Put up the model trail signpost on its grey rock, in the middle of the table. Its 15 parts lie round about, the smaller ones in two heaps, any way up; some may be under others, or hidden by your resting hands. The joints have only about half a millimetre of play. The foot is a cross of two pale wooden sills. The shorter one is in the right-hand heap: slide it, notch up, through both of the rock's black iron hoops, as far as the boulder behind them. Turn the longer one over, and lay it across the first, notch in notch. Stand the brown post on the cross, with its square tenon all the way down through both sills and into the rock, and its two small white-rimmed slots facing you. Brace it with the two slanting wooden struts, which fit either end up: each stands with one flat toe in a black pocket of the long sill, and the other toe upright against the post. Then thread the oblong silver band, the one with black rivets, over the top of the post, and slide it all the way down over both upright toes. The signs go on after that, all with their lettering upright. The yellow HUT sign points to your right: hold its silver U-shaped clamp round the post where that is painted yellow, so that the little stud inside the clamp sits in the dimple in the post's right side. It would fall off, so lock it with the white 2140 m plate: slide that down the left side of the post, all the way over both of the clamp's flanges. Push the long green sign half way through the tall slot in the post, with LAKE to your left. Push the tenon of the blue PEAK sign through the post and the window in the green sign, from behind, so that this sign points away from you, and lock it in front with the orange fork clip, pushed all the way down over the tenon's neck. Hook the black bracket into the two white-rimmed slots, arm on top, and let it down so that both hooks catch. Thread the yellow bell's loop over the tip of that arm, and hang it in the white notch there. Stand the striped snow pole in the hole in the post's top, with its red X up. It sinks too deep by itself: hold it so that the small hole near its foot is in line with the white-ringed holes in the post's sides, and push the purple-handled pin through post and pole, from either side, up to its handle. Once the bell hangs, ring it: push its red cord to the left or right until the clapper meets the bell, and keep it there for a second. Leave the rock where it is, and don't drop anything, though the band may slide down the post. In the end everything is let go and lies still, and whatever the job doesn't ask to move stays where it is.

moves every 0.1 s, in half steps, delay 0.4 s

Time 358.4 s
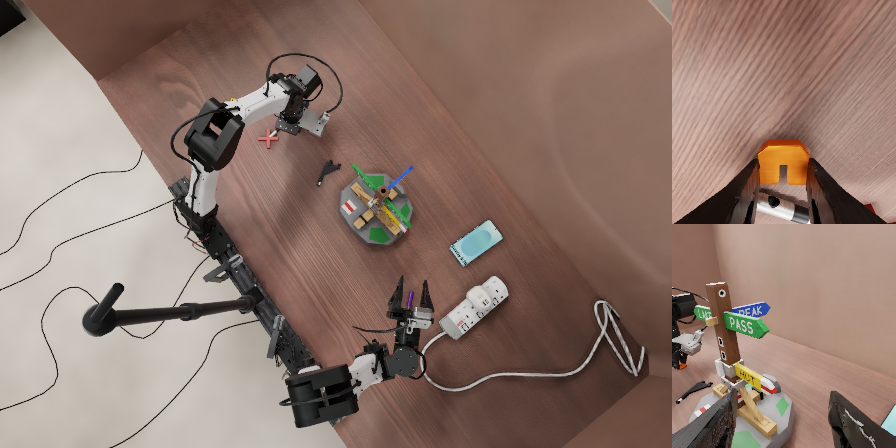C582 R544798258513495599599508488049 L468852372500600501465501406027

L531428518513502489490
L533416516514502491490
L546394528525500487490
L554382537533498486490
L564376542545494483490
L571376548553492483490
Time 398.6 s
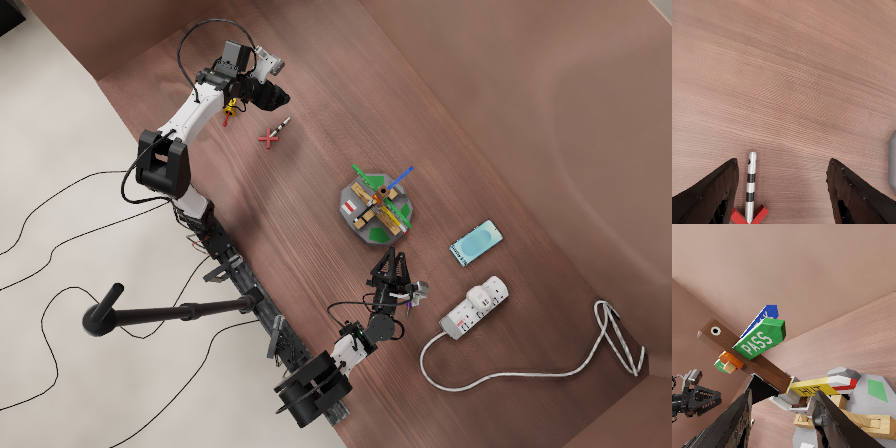C582 R536802275523497597567573486032 L461820382559579516569460440052

R518480465490492436500 L419546527476478541500
R516482467491492440500 L415544521474478543500
R512484467493492444500 L413542517474480543500
R509484473493492450500 L411540513474482543500
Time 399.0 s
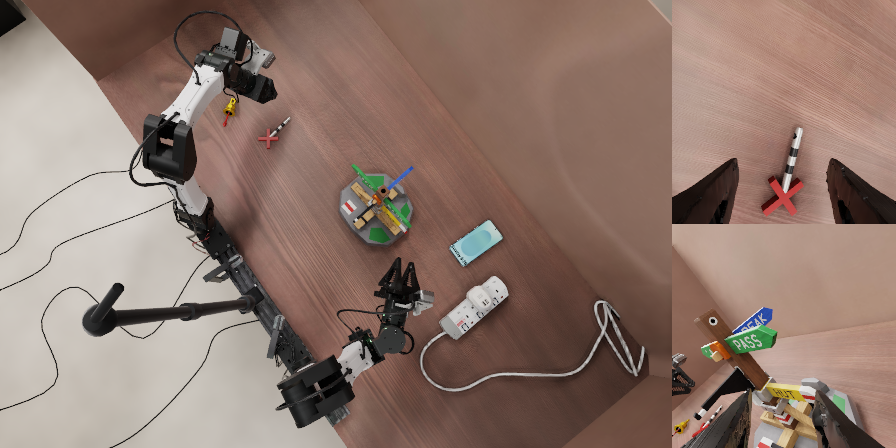C582 R540801268521497598584552484032 L450826386541591509583467455052

R507488480494494460500 L414536509476484541500
R505488490496494470500 L434528508484488533500
R506488492497496474500 L444526505486492529500
R508488492497498478500 L450526503485494527500
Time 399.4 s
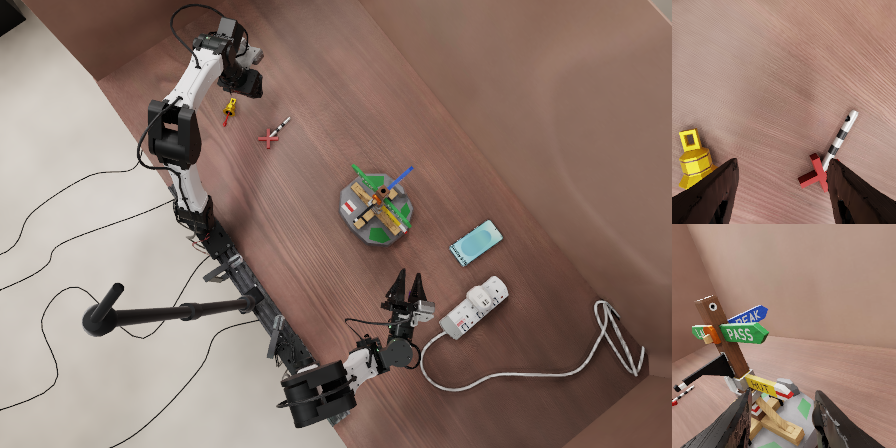C582 R543799262518496598594529484032 L439831388522598497592478467052

R508488492499498478500 L452528501485494525500
R508486494499498482500 L458528500489494521500
R508488496499500486500 L468526500491494517500
R508488498499500490500 L474526499493496514500
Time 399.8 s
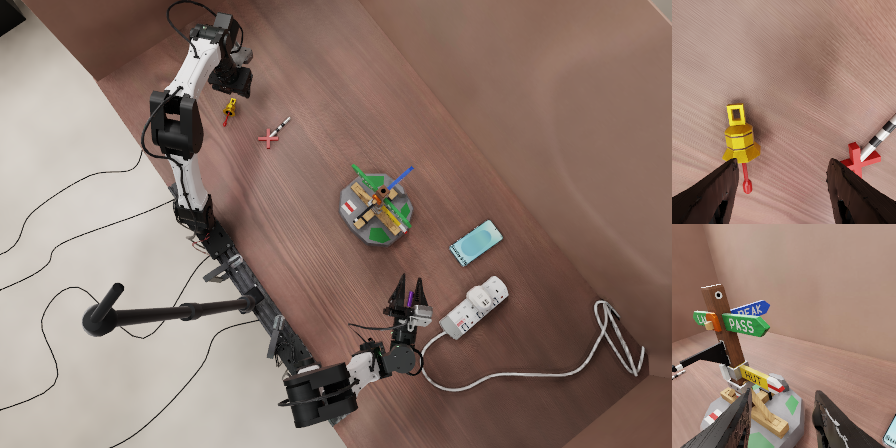C582 R543799260515496599598517486032 L430833388508599487596488473052

R508488500500500492500 L476528497493496514500
R508488500500500492500 L478530495493496512500
R510488499500500492500 L478532495493496512500
R510486499500502492500 L478534493491496513500
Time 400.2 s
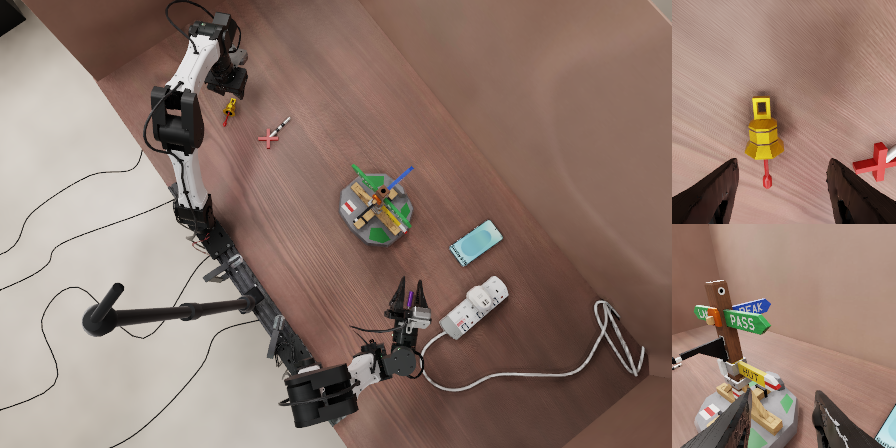C582 R543799258514496599598512487032 L425836388502599483597494475052

R506490500500502494500 L482530493491496511500
R502492500 L484526493493496510500
R502490500 L486522495494498508500
R502492500 L488520495494498508500
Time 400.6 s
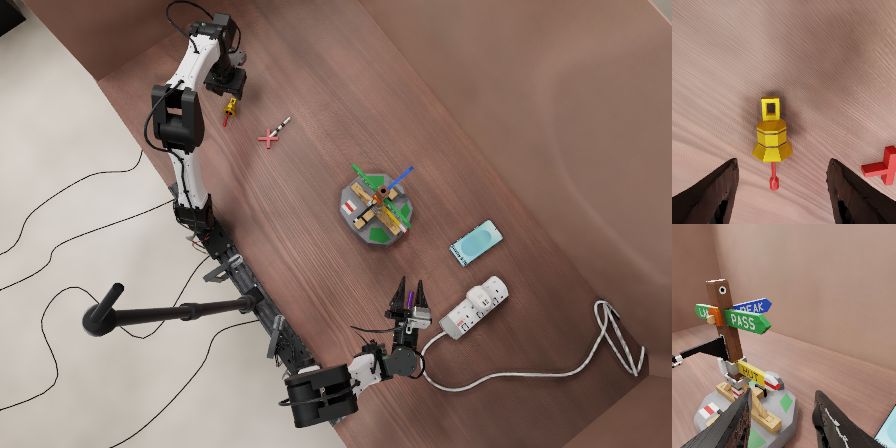C582 R544799258513496599599510487032 L423837388499598482597496476052

R500494500 L488520495494498508500
L488520495494498506500
L490518495496498506500
L494512496
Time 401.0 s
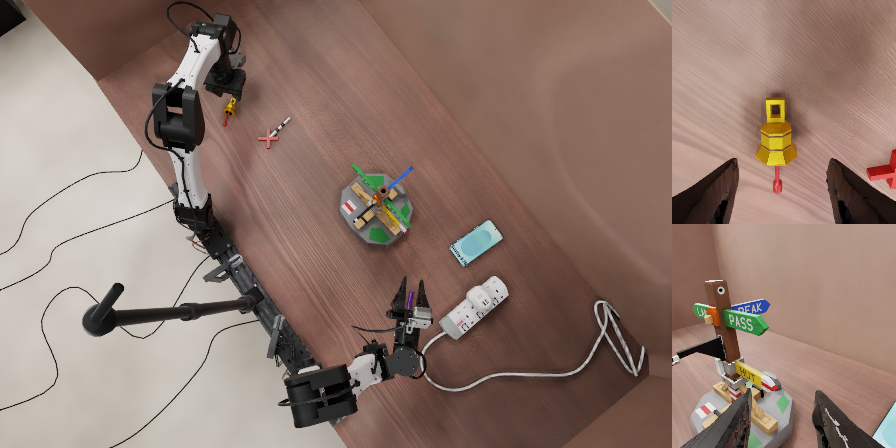C582 R544798258513496599599508487032 L423838388498598481597497476052

L496508494
L498508494
L500506494
L500504496
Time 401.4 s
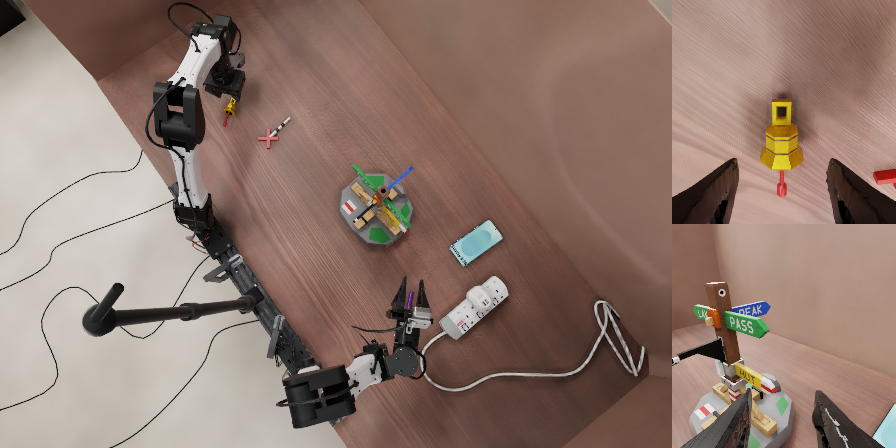C582 R544797258513496599599508487032 L422840388496598479597499477052

hold
hold
hold
hold
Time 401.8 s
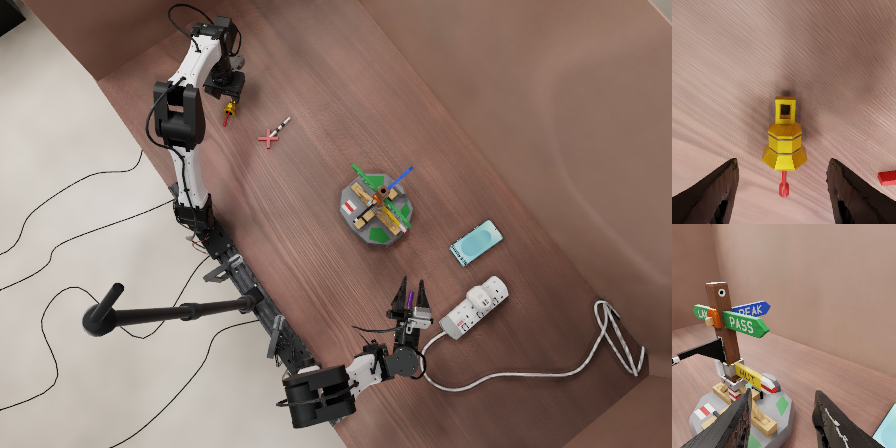C582 R544798258513496599599508487032 L421840387495597478597500477052

L502506500
L500514498
L500516496
L502516496
L502514498
